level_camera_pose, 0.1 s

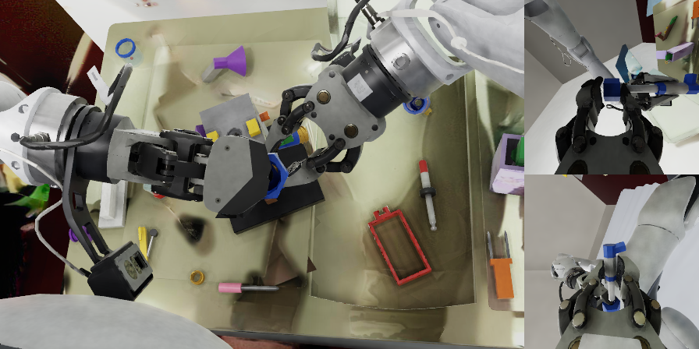R -109 516 197, -82 41 -40, 55 40 -73, 20. L -103 423 154, 95 24 -19, -14 90 41, 27. Camera 847, -21 92 34, 97 23 0
R473629299418541460555540427020 L474606289595524481486590541027

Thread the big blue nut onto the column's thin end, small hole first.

R472629299418540459555540427000 L473611289594528481481590539000
